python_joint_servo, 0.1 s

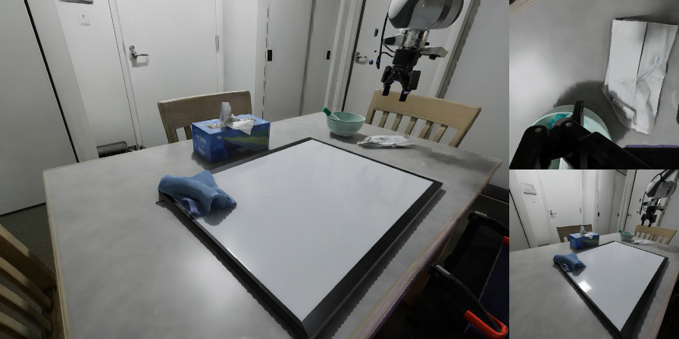R joints -39 41 -1 -82 1 125 -104, 562 -466 160, 3 -1 -100, -88 48 -3, 89. Camera 182 518 327, 67 -58 -46, -64 -77 4
arm.servo_j([-0.686, 0.713, -0.010, -1.435, 0.023, 2.174, -1.807])
arm.gripper.move(0.089)

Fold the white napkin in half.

finish()
